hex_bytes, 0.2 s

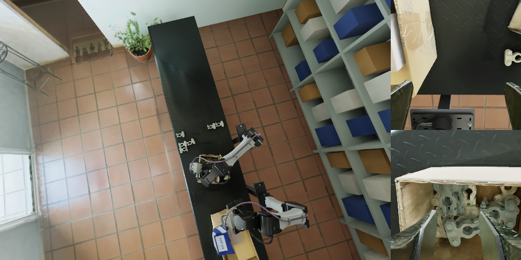R 43 1145 -68, -56 83 -3, 11 12 99, 39. L 210 1003 -276, -50 85 -14, -24 1 97, 87. Camera 1331, 0 98 18, 100 0 0

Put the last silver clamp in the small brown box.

8A590086F8107A57A78AB800800800800800800000
